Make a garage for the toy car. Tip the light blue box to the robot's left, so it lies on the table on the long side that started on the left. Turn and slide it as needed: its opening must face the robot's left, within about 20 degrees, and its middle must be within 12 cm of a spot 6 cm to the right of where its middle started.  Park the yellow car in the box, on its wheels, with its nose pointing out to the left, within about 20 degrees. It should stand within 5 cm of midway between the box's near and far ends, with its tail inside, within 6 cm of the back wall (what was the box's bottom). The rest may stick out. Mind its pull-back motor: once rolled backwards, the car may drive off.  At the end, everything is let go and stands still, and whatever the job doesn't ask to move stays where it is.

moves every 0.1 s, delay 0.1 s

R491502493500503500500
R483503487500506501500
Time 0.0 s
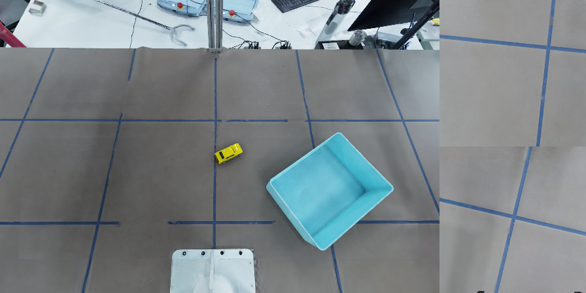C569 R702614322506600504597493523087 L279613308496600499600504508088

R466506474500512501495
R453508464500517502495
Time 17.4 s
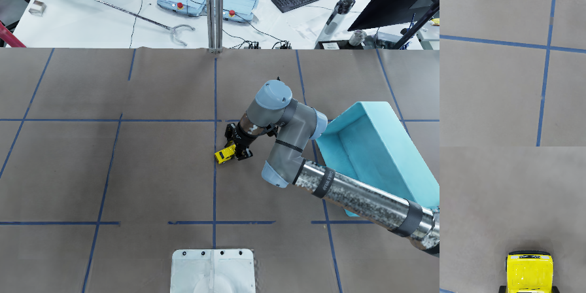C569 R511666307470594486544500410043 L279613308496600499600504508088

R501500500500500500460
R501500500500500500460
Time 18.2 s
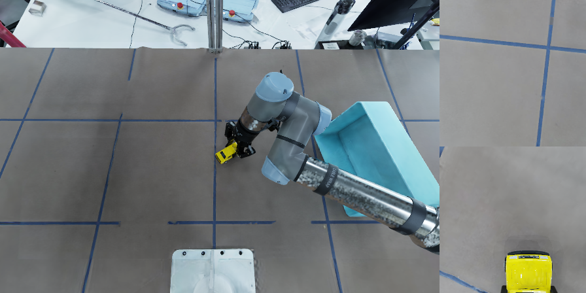C569 R513659306474595481559500419043 L279613308496600499600504508088

R534470484499452501490
R540478482499451501490
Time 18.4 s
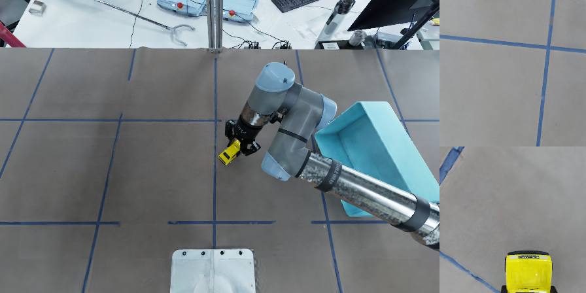C569 R516654304478594476574500432043 L279613308496600499600504508088

R545486480499451501490
R549492479499451501490
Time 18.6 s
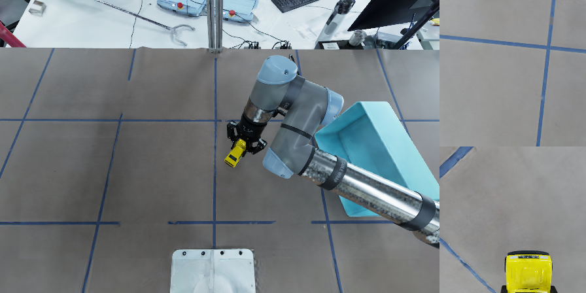C569 R521652302483594471586500449043 L279613308496600499600504508088

R550496478499450501490
R551497478499450500490
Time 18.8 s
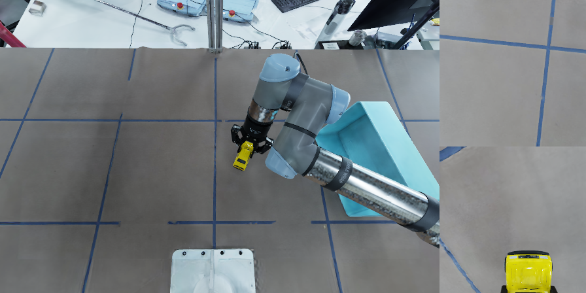C569 R527651300489594468595500468043 L279613308496600499600504508088

R551498478499450500490
R551499477499450500490
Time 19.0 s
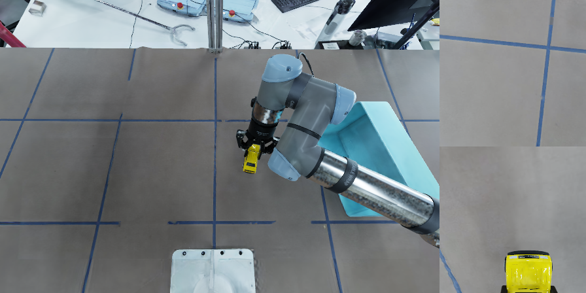C569 R533651297496594466599500488043 L279613308496600499600504508088

R551500476498450500490
R551500477498450500490
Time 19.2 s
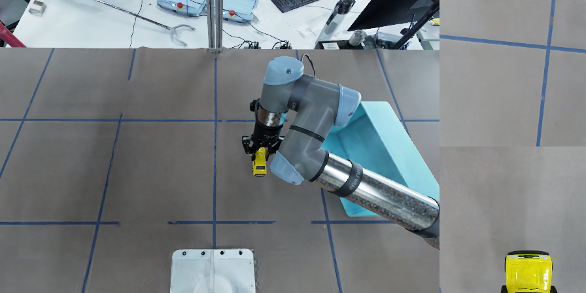C569 R539651294503594466600500509043 L279613308496600499600504508088

R552500477499450499490
R551499477499450499490
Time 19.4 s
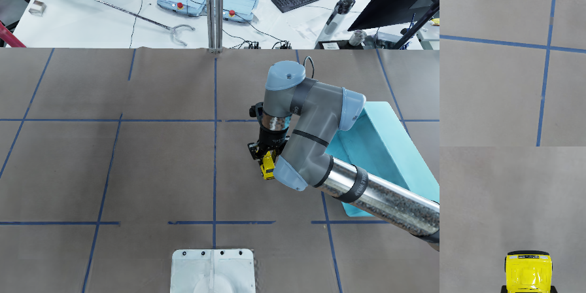C569 R545651292510594467596500529043 L279613308496600499600504508088

R551499478499450499490
R551499478499450499490
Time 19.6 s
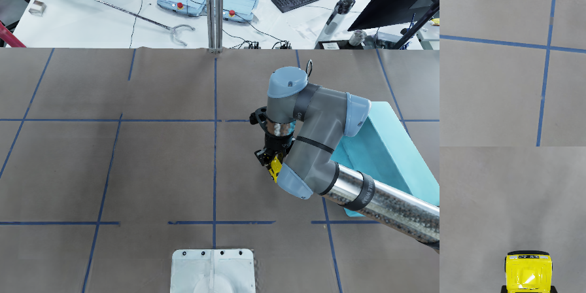C569 R551651289517594469588500548043 L279613308496600499600504508088

R551500479499450499490
R552500480499450499490
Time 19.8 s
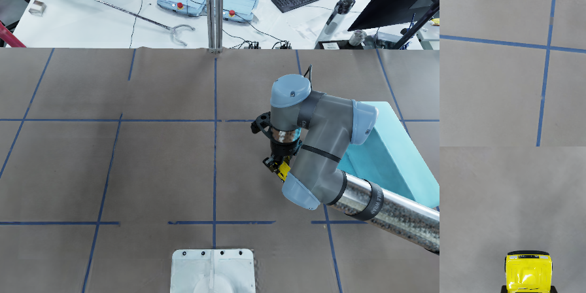C569 R557651286523594473576500565043 L279613308496600499600504508088

R552501484499450499490
R553502487499450499490
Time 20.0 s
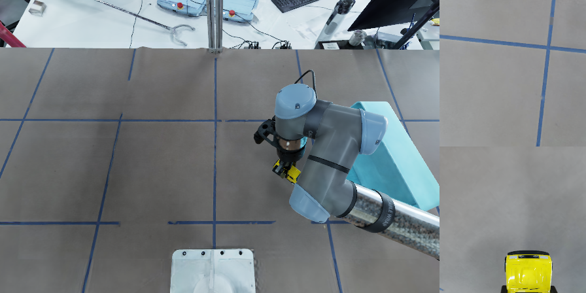C569 R563651284528593478560500580043 L279613308496600499600504508088

R553503493499450499490
R553504497500449499490
